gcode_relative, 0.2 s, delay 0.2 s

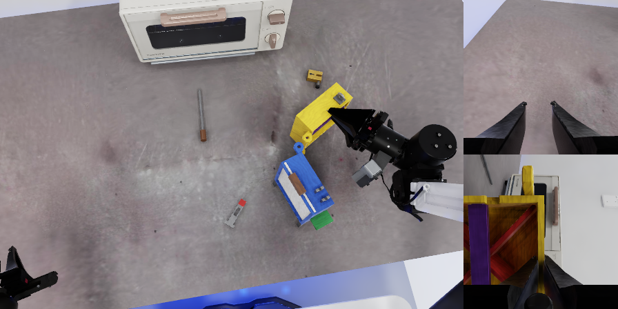R 439 -232 143, 68 74 -1, -4 4 100, 6. L 237 363 192, 85 21 -48, 24 -97 0, 23. Camera 153 10 764, 34 -4 -94, -14 -99 0

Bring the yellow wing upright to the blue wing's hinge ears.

T1 G91 G1 X-0.3 Y0.4 Z-0.3 A0.1 B0.1 C0.1 S0.0
T2 G91 G1 X0.0 Y0.0 Z0.0 A0.0 B0.0 C0.0 S22.2
